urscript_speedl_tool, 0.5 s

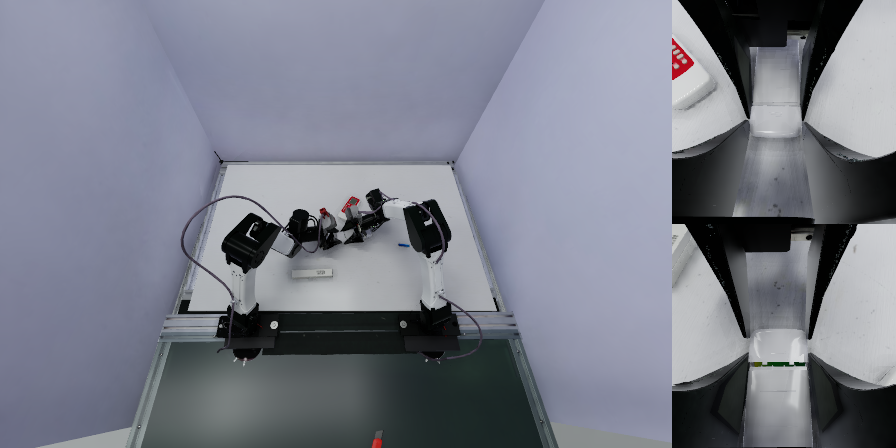R 42 939 512, -90 35 -26, -28 0 96, 50. L 16 922 505, 92 28 27, 28 0 -96, 48. Camera 957, 1 85 52, 100 -1 0

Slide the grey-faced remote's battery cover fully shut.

speedl(in_tool([0.000, 0.000, 0.000, 0.00, 0.00, 0.00]), a=5) # right
rq_move(235) # right
speedl(in_tool([0.002, 0.001, 0.004, -0.01, 0.00, 0.01]), a=5) # left
rq_move(140) # left
